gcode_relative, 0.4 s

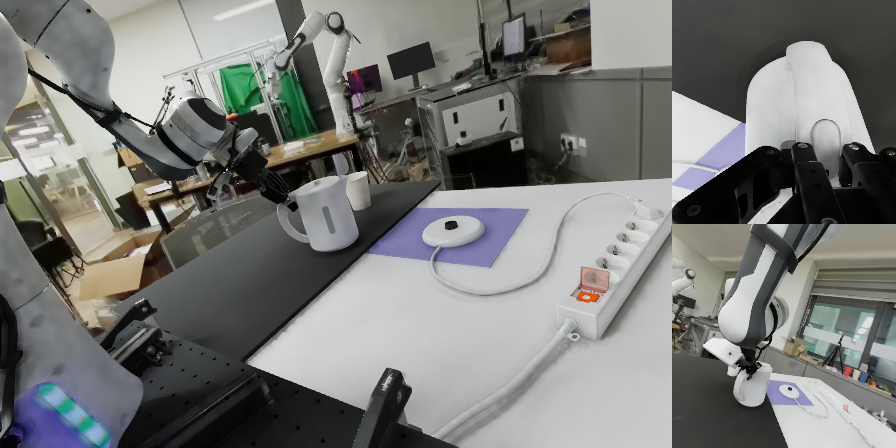R 574 226 148, 30 -36 -88, 81 58 3, 17. Camera 5 -420 382, 69 64 -35, 57 -77 -28

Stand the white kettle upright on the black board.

G91 G1 X0.1 Y0.3 Z-7.3 A0.0 B0.0 C0.0 S0.0
